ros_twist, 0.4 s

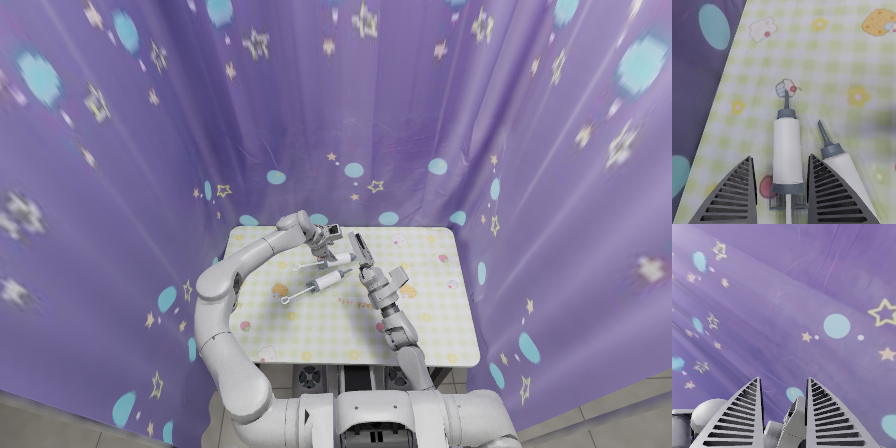R 560 -5 326, 86 38 34, 48 -38 -79, 51. L 659 75 98, 28 -31 -91, -95 -19 -24, 62. Camera -117 48 1255, 62 1 -78, -2 -100 -3

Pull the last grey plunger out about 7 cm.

right_twist: {linear: {x: 0.000, y: 0.000, z: 0.000}, angular: {x: 0.00, y: 0.00, z: 0.00}}
right_gripper: {position: 0.052}
left_twist: {linear: {x: 0.000, y: 0.000, z: 0.001}, angular: {x: 0.00, y: 0.00, z: 0.00}}
left_gripper: {position: 0.063}
